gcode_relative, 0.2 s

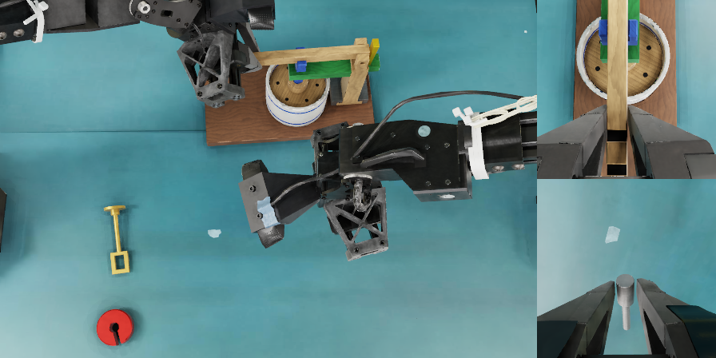R 13 -93 106, 0 -5 -100, 96 27 -1, 11. L 195 22 148, 6 -57 -82, -100 -9 -1, 11. Camera -157 4 837, 27 0 -96, 0 -100 0

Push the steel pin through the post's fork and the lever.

T1 G91 G1 X11.8 Y-6.2 Z8.7 A-0.1 B-2.4 C15.1 S0.0
T2 G91 G1 X0.0 Y0.0 Z0.0 A0.0 B0.0 C0.0 S0.0
